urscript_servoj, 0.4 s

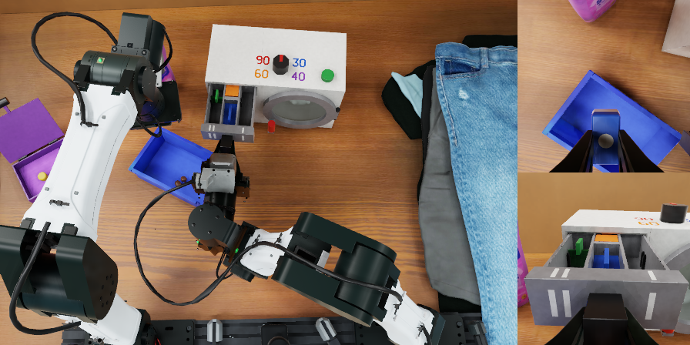R joints 64 126 56 66 70 3, 341 82 139, 99 -11 -1, -11 -99 1, 20. L joints -10 102 93 -66 -5 -15, 386 204 185, 28 4 -96, 12 -99 -1, 16. Camera 28 28 894, 33 -1 -95, -2 -100 0
servoj([1.1194, 2.1934, 0.9832, 1.1530, 1.2145, 0.0489]) # right
rq_move(199) # right
servoj([-0.1706, 1.7803, 1.6273, -1.1554, -0.0885, -0.2686]) # left
rq_move(210) # left

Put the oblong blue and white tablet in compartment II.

rq_move(255) # right
servoj([-0.2945, 1.8486, 1.7619, -1.2169, -0.0923, -0.2772]) # left
rq_move(223) # left
